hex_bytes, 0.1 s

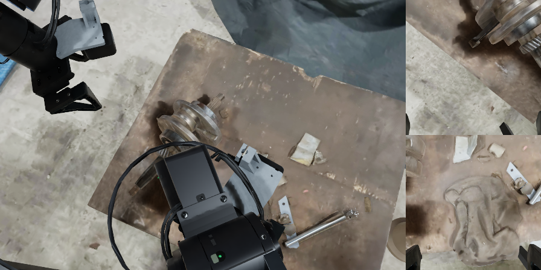R 41 525 108, 17 91 37, 87 4 -50, 87. L -189 499 325, 40 91 12, 30 0 -95, 98. Camera 704, 0 91 41, 100 0 0

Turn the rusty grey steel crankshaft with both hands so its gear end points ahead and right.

7CD7A08327FC7F180D27C82380A84B7C97FE85C000
